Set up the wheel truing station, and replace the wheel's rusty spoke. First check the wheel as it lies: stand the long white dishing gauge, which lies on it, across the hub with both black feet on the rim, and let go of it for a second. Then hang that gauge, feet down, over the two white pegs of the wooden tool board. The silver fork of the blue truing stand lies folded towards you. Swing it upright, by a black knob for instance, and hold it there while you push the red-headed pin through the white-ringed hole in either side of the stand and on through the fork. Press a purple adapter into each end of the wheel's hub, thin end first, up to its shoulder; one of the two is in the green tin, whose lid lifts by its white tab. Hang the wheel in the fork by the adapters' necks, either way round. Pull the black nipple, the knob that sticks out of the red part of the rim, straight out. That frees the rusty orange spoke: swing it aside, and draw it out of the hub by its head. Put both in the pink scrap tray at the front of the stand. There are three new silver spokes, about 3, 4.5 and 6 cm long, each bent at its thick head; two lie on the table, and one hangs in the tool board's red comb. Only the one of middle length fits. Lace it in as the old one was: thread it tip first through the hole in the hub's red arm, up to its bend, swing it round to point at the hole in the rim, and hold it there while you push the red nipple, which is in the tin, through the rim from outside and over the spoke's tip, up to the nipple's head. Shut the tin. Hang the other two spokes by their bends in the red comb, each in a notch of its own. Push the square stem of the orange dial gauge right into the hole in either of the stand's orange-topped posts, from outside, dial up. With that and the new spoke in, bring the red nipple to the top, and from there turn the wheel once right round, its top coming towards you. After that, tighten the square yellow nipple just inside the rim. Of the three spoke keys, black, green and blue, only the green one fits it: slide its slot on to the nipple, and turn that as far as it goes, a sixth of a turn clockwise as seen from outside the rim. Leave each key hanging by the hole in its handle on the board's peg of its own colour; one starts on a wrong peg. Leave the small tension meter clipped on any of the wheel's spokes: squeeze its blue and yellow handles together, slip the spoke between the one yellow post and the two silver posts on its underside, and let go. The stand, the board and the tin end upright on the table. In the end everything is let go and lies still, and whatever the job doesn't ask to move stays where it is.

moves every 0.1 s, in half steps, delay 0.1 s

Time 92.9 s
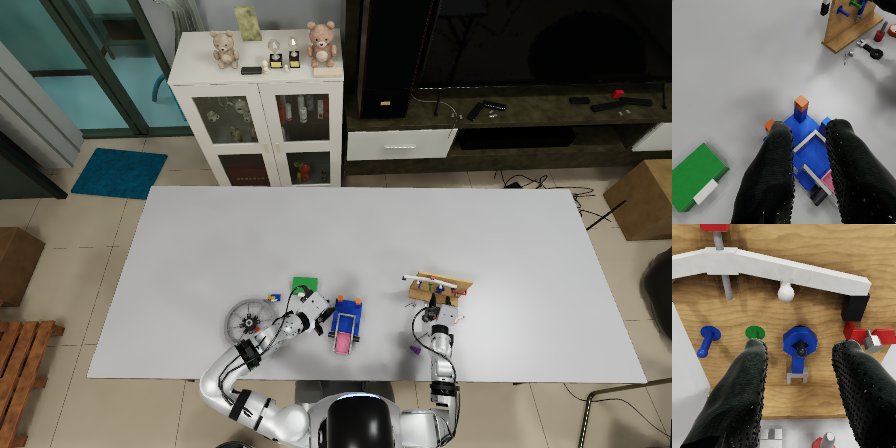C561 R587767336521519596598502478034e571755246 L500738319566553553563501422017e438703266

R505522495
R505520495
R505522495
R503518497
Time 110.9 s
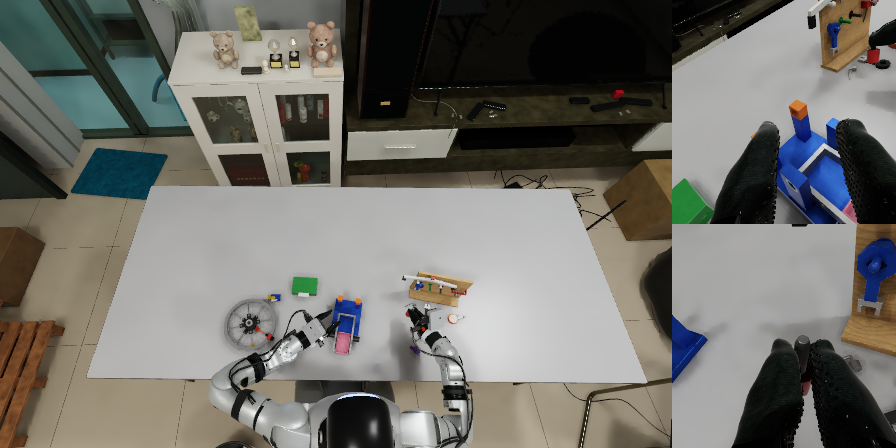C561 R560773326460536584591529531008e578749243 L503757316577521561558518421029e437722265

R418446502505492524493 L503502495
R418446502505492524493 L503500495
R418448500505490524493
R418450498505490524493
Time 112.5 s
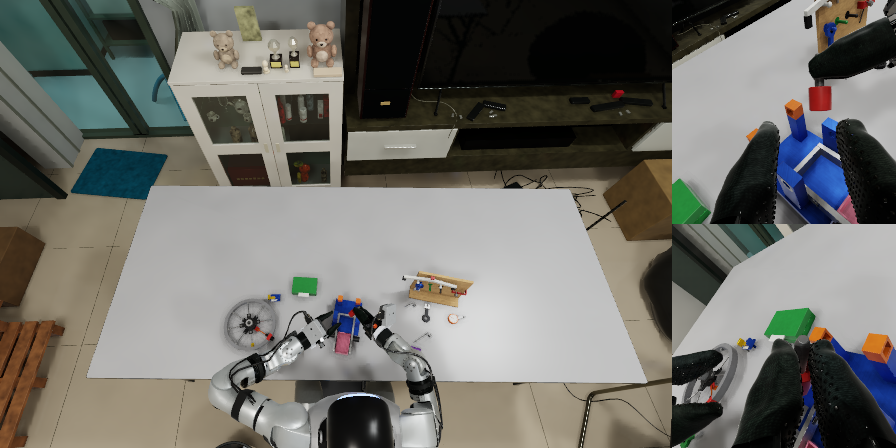C561 R516759323437522574566564538008e562759251 L503757315577521560558517420029e436722265

R479468503506500510493
R479468502506498510493
R479466502508498512493
R479468502508498512493
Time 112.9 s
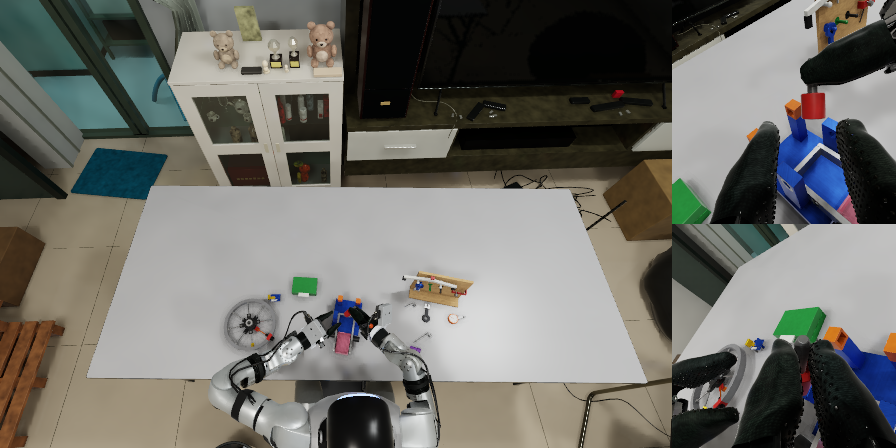C561 R513758323436521574565566538008e560760251 L503757315577521560558517420029e436722265

R485470503508498510493
R493472505507500508493
R497474503507500506493
R497474503507500506493
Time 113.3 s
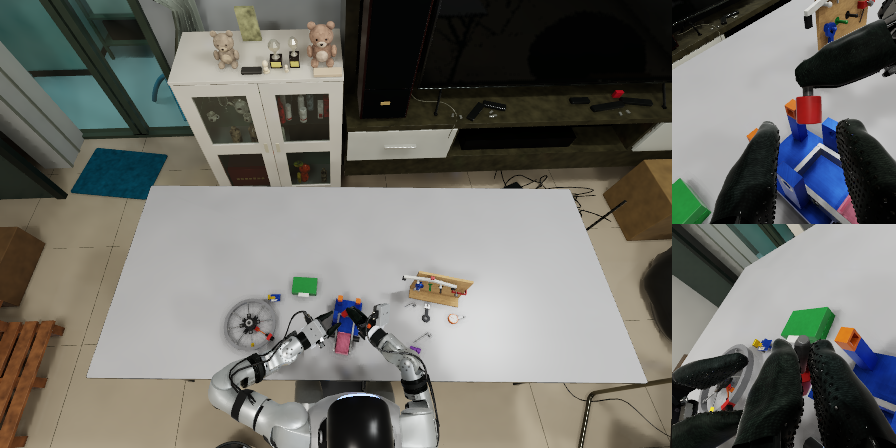C561 R511757322435520573563567539008e559760252 L503757315577521560558517420029e436722265

R495474503507500508493
R495474503507500508493
R497478503507500506493
R500486502
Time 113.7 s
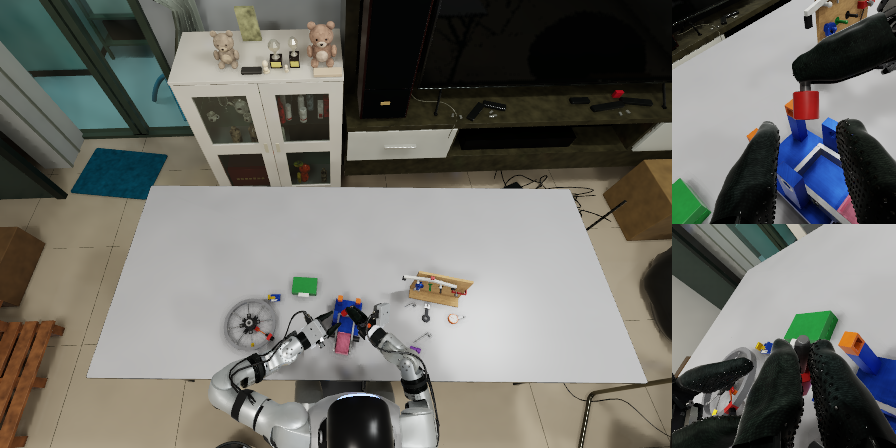C561 R511755323434518573562568539008e559760252 L503757315577521560558517420029e436722265

R498492500
hold
hold
hold
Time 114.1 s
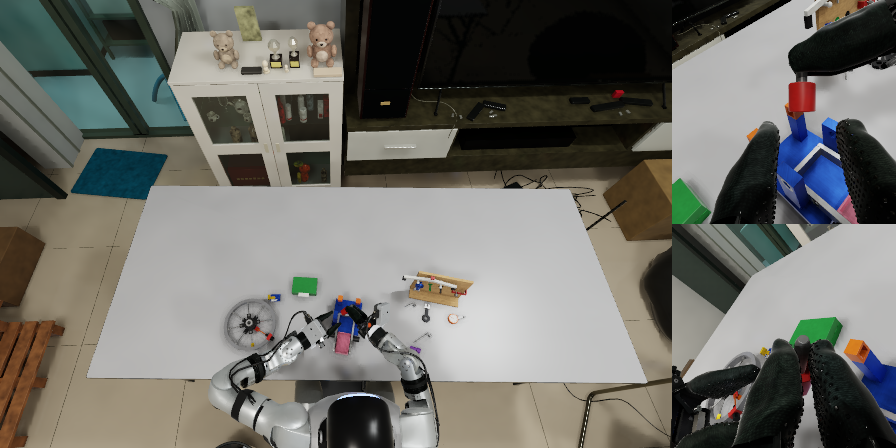C561 R511754323434515574561568541008e559760252 L503757315577521560558517420029e437722265

hold
L510506508
L519510517
L522512521502500502500
L516508522
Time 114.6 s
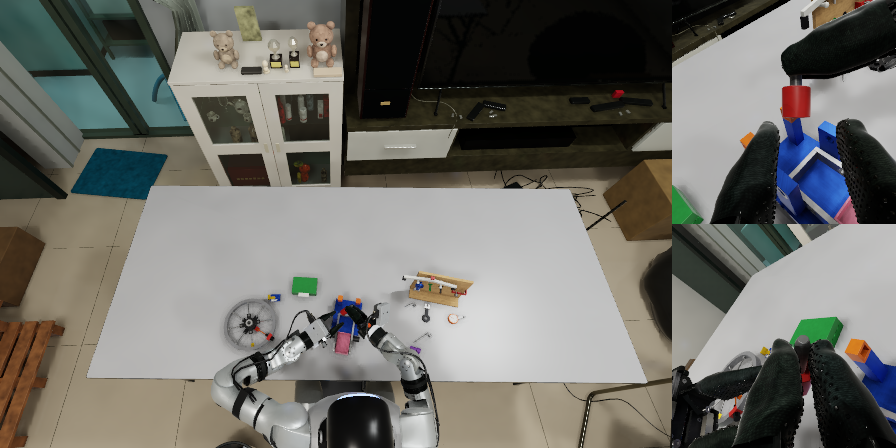C561 R510754323434515573561568541008e559760252 L506758316578521559557517420029e438724267

L514504520
L512502519
L509500516
L509498516
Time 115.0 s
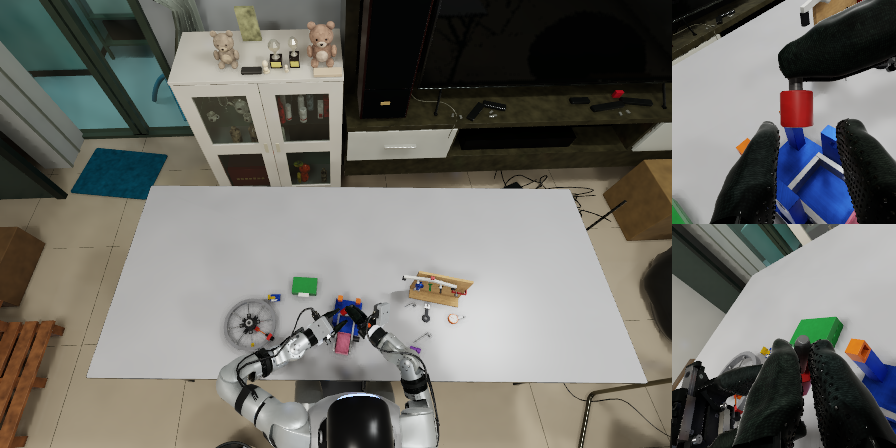C561 R510754323434515573561568541008e559760252 L508760318578522559557518420029e440726269

L511498517
L511496517
L505496513502500498470
L502494509502500498470
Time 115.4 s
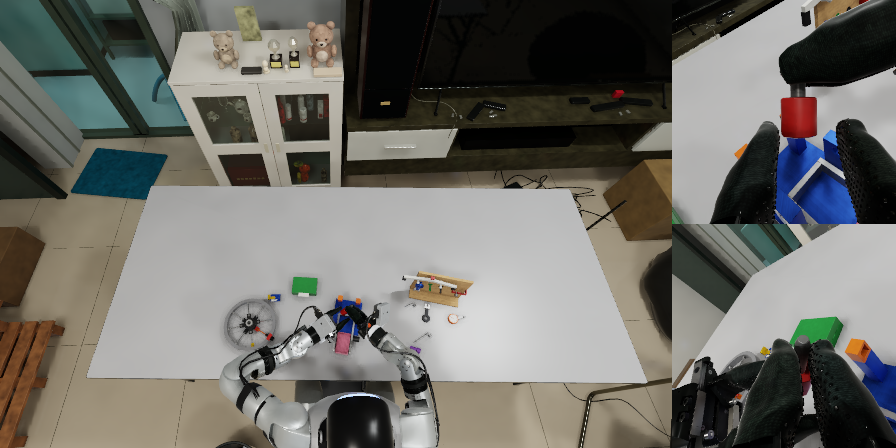C561 R510754323434515573561568541008e559760252 L510760320577522560557518420024e441727271

L505494503502502498482
L503494503502500498482
L503494503502500498482
L503494503
L503496503
L504496501
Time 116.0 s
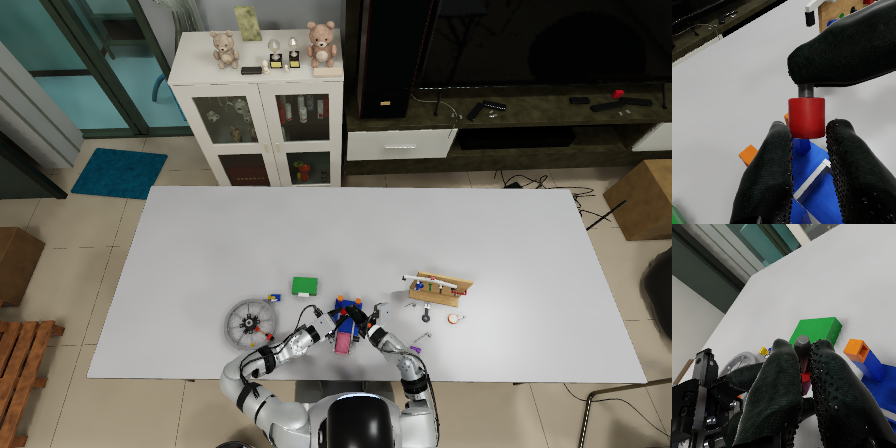C561 R511754323434515574561568541008e559760252 L510760320577521560557518420018e441727271

L502496500
L502496500
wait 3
R498500500498500500514
R500500500498500500511
R500502500498500500508
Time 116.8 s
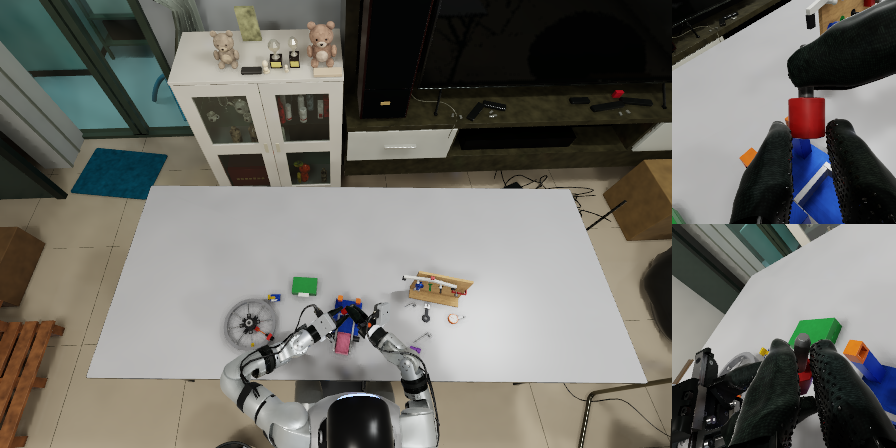C561 R511754323434516573561568541013e559760252 L510759321577520560557518420018e441727271

R503500503 L496506501
R503498503 L496506501
R503498503 L496506501
R520494482 L496506499
R537490461 L496504501
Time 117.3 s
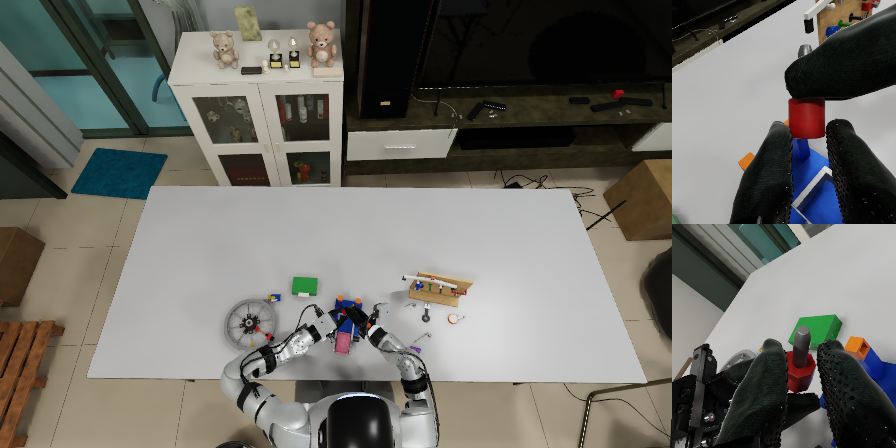C561 R511754322434516573561568540017e560759251 L510759320578520560557518420018e441727271

R544488448508494493500 L498504502
R538484447517486487500
R527484453525480481500 L469502503505504513490
R521486460528476477500 L441502507512508527490
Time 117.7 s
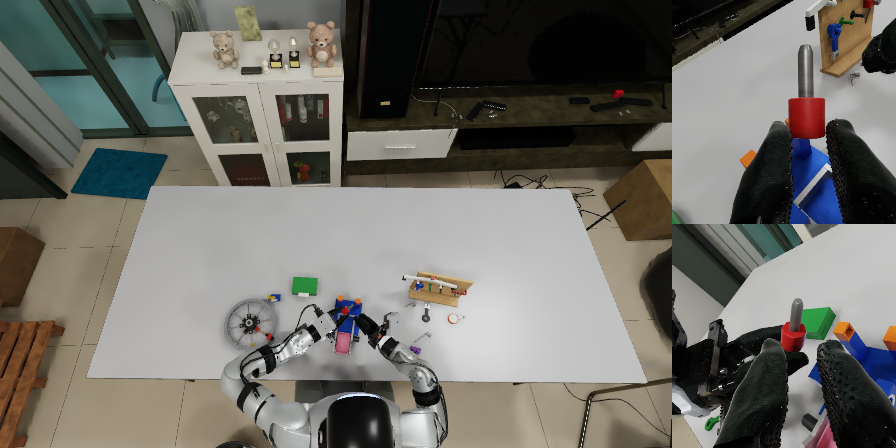C561 R518752314431515571562563546017e566758245 L509760321577521560557519420018e441726271

R515494479520484482500 L449500507511508523490
R515496479520486482500 L458504505509512523490
R518496475523484480500 L452506506510514529490
R523500470528480474500 L441510509510516537490
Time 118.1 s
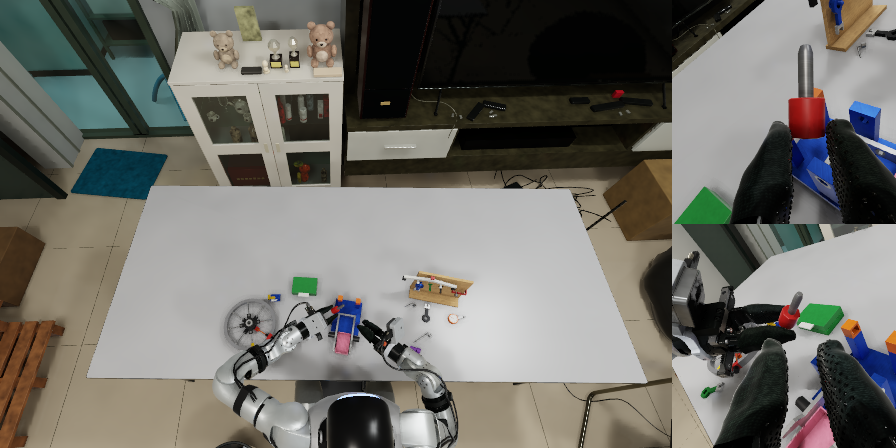C561 R519750309424513564561550562017e572754241 L500760322577529557548532419018e438722268

R523502472531478472500 L445516506508520539490
R519512478533478472506 L454522506501522539490
R518518482533478472506 L453524508500520539490
R518534485531478472500 L457528507495520540490
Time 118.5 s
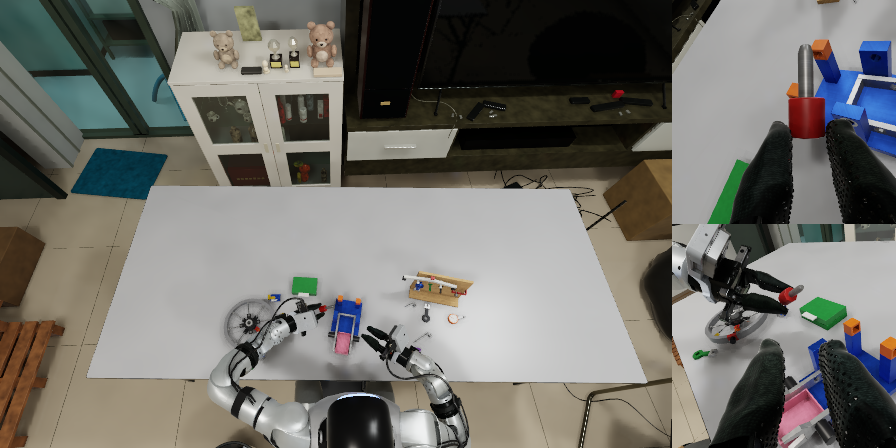C561 R522751303418514555556529577021e577750238 L492762323575544549529544415018e437717268

R517548489529476472500 L459532507493518539490
R515562495529476470500 L465536509489518539490
R513574499529476470500 L472538506485518538490
R510586502529476470500 L478544505482516537490
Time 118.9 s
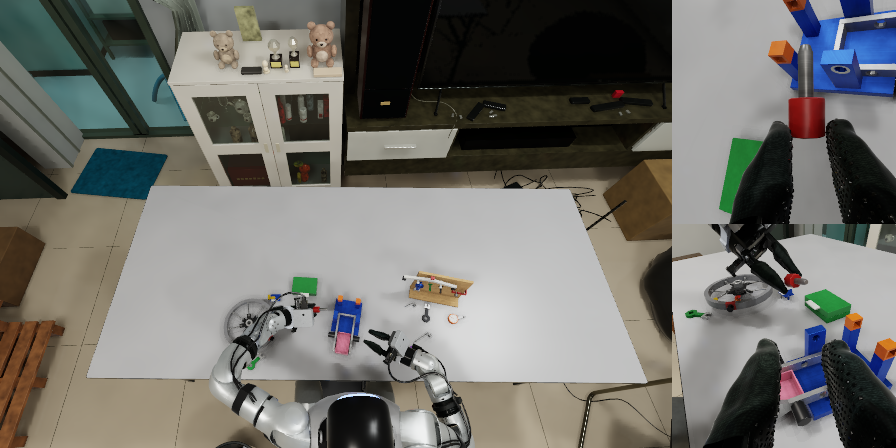C561 R523757301412517545546507588023e578749237 L486767324569563537507545411018e439715270

R507592504529476470500 L483548504480514536490
R508568502519484478500 L487534505487508524490
R508564500517486479505 L501538504487506520490
R508560500517486481505 L511542505485508519490
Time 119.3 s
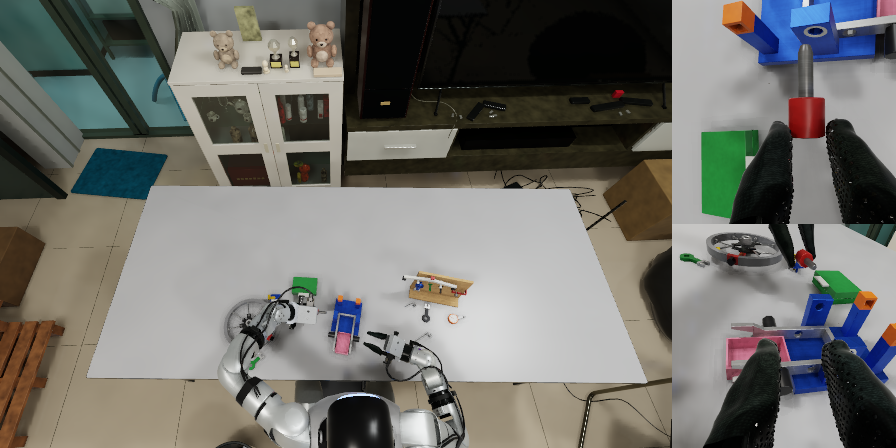C561 R524769302410523537535487593024e576751240 L485775324559577523491535407018e443716276

R506562501517486481500 L521544505483510519490
R507544497509490486500 L505528507491504514490e523520517
R507538497507492487500 L496510507496498507490e507512504
R506534499507492489500 L494500507
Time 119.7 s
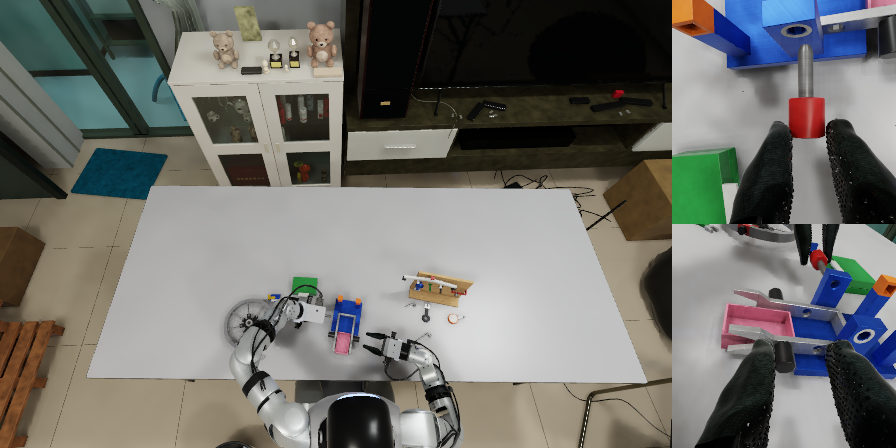C561 R524777302409527532526476594027e574753243 L488782323553584513483526405018e448719280

R506536499508494490500 L498494508
R507532497507494489500 L499498504
R507528497506494491500 L499498504
R508526500504496491500
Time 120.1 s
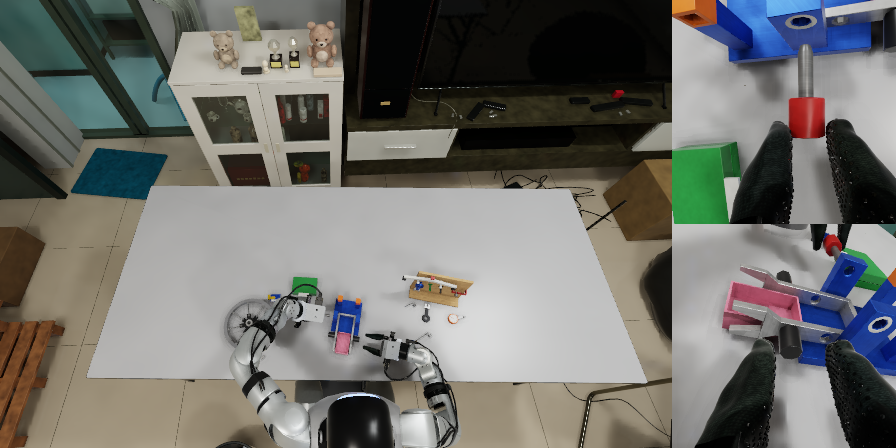C561 R524781302409529529520471593027e573754245 L487781324552584514483526405018e448720280

R506526499504496493500
R506526499504496491500
R506520499504496493500
R507514497
